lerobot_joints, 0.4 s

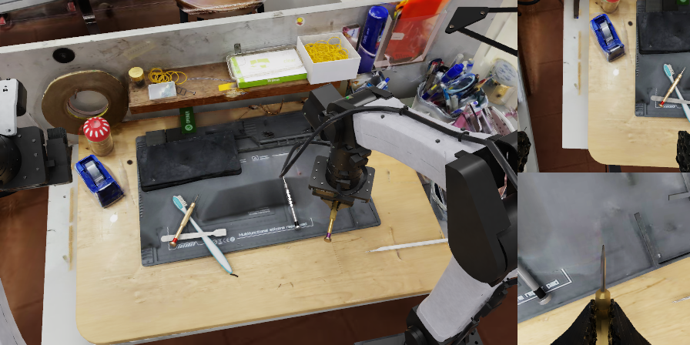R joints 16 96 66 -62 0 43, 270 -161 71, -3 0 -100, -46 -89 2, 10. L joints 13 77 100 -85 6 11, 273 285 313, 47 0 -89, 0 -100 0, 94. Camera -105 56 813, 53 -11 -84, -19 -98 0
{"right_j1.pos": 16.3, "right_j2.pos": 95.7, "right_j3.pos": 65.9, "right_j4.pos": -61.7, "right_j5.pos": -0.1, "right_j6.pos": 43.2, "right_grip.pos": 10, "left_j1.pos": 12.7, "left_j2.pos": 77.0, "left_j3.pos": 99.8, "left_j4.pos": -85.2, "left_j5.pos": 5.9, "left_j6.pos": 10.8, "left_grip.pos": 100}

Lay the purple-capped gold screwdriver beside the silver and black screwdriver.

{"right_j1.pos": 23.5, "right_j2.pos": 107.6, "right_j3.pos": 78.0, "right_j4.pos": -62.3, "right_j5.pos": -1.1, "right_j6.pos": 35.7, "right_grip.pos": 3, "left_j1.pos": 12.7, "left_j2.pos": 77.0, "left_j3.pos": 99.8, "left_j4.pos": -85.2, "left_j5.pos": 5.9, "left_j6.pos": 10.8, "left_grip.pos": 100}
